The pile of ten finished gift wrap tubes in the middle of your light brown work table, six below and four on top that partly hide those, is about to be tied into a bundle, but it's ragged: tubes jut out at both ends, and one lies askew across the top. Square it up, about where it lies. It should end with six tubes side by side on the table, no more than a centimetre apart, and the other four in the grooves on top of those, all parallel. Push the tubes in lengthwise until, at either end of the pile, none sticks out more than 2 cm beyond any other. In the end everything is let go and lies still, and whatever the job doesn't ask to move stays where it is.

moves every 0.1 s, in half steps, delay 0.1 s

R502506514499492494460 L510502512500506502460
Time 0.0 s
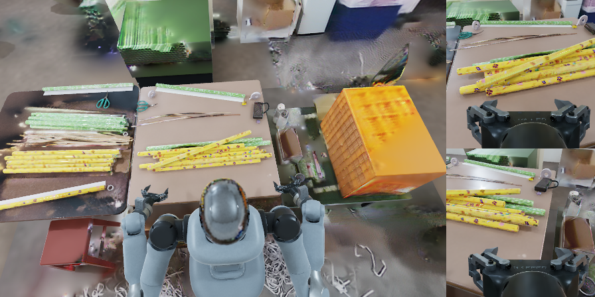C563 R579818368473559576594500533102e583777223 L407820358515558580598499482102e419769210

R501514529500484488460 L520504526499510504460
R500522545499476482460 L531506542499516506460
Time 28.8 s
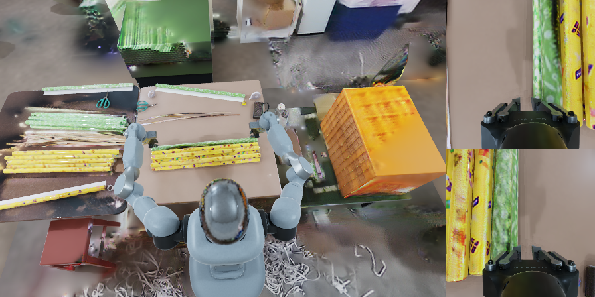C563 R543855458475594524491473596019e590775356 L385856442513595527509526404020e386770333

R506502489 L501500494
R505502495 L503500496
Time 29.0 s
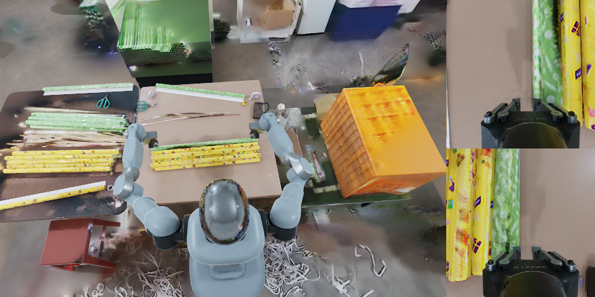C563 R543855457475594524491473596019e591775355 L385856442513595527509526404020e386770333

R505502497
R504502499
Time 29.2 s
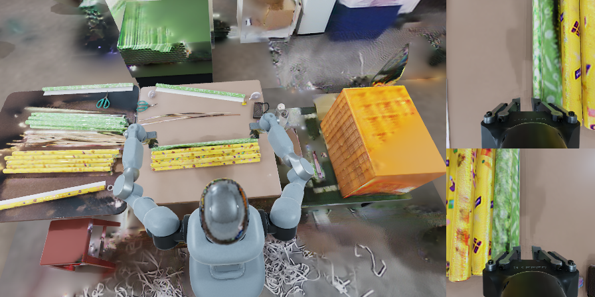C563 R543855457475594524491473596019e591775355 L385856442513595527509526404020e386770333

R504502499
R504502499
R504502499
R504502499
R504502499
R504502499
hold
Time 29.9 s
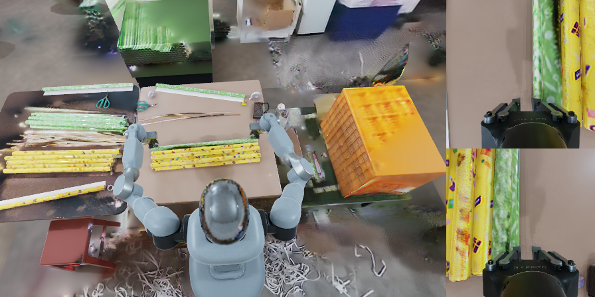C563 R544855456475594524492473596019e591775355 L386856441514595527509526404020e386770332

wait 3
R500488510 L498488510
R498476522 L496476522
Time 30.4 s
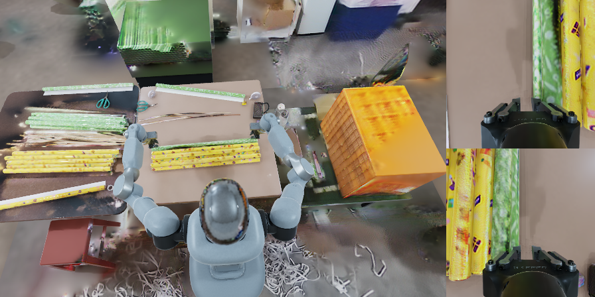C563 R544855456475594523492474596019e591775355 L386855442514595527509526404020e386770333

R504438525 L486440522
R513408518 L476414510
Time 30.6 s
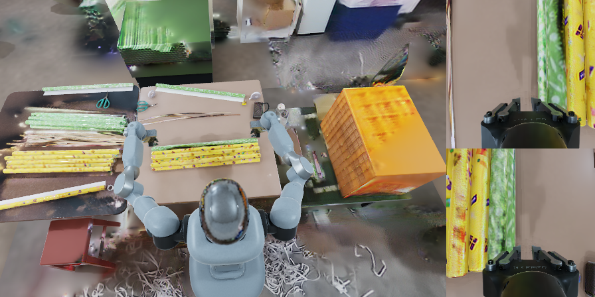C563 R545852458475594523492475596019e591773356 L385852443514596526508525404020e386768335

R528388513502498500540 L467394504502500500539
R531382507502498500540 L469388501502502500539
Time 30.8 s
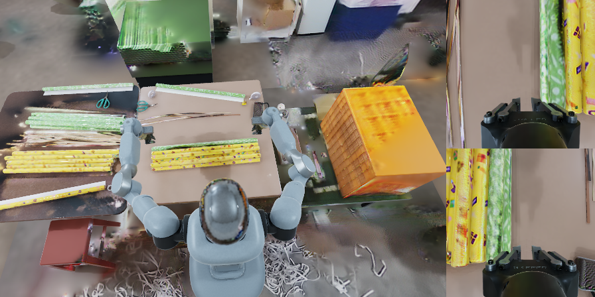C563 R547843459475594522492475597025e593770357 L382843443514596526509525403026e384765335

R528402505504500501529 L472406497502500500528
R519420505504500501510 L480426499502500500509
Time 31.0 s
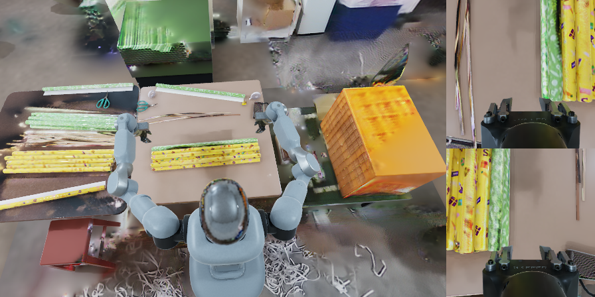C563 R551832459475594522492475597053e596766357 L379832443513596526509525403054e382761334

R508456501e524464502 L490460500e482468497
R501474506e520468503 L497480506e484472497
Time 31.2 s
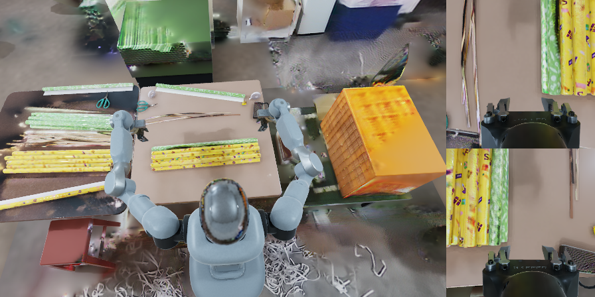C563 R552826459475594522492475597059e599763357 L377826442514596526509525404059e380759334

R506494503 L494496501
R499496504
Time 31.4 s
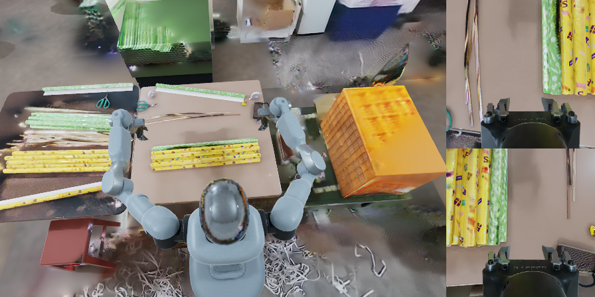C563 R553824459475594522492475596059e600760358 L377825442514596526508525404059e379756334

R497496504 L500498502
R497496504 L500498502
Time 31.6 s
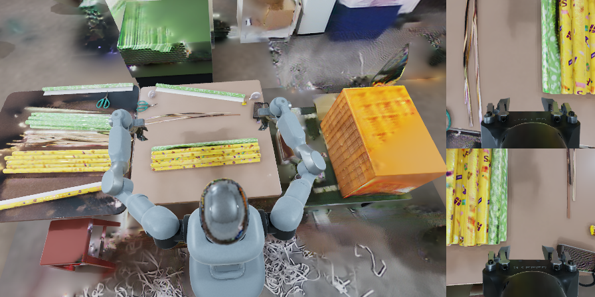C563 R553824459475594522492475596059e600760358 L377825442513596526508525404059e379756334

R497496504
R497496504
R498498502
hold
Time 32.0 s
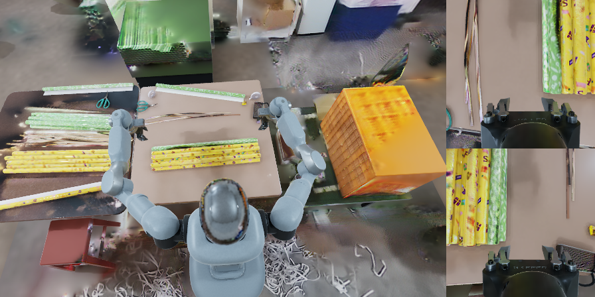C563 R553824459475594523492474596059e600760358 L377825443513596526508525404059e379756334

hold
hold
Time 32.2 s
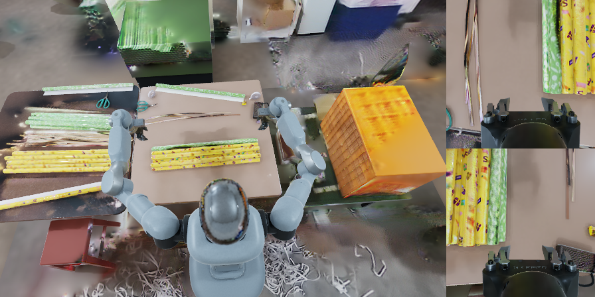C563 R553824459475594523492474596059e600760358 L377825443513596526508525404059e379756334

hold
hold
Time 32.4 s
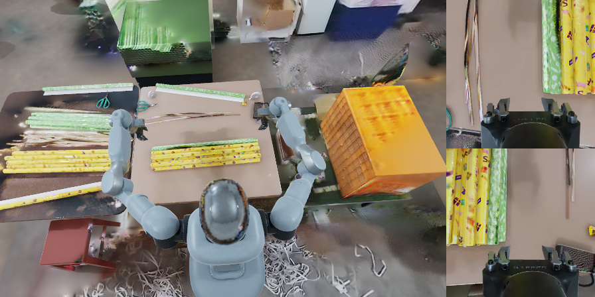C563 R553824459475594523492474596059e600760358 L377825443513596526508525404059e378756334

hold
hold
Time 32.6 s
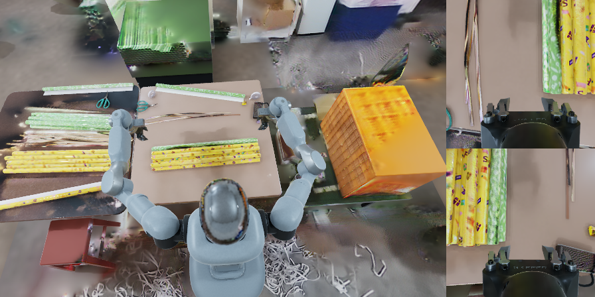C563 R553824459475594523492474596059e600760358 L377825443513596526508525404059e378756334

hold
hold
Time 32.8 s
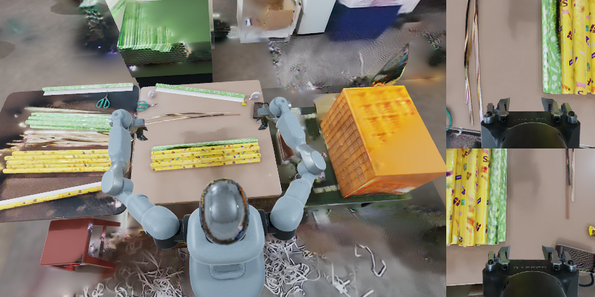C563 R553824459475594523492474596059e600760358 L377825443513596526508525404059e378756334

hold
hold
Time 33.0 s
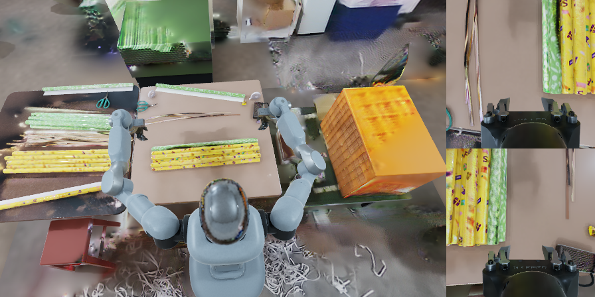C563 R553824459475594523492474596059e600760358 L377825443513596526508525404059e378756334

hold
hold
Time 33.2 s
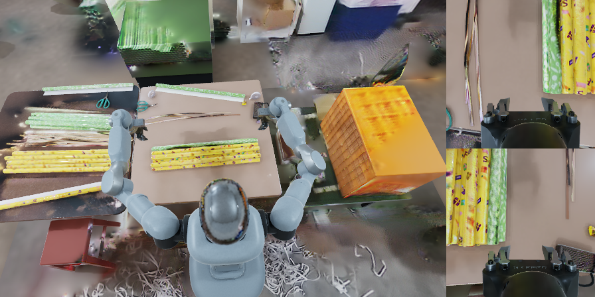C563 R553824459475594523492474596059e600760358 L377825443513596526508525404059e378756334

done
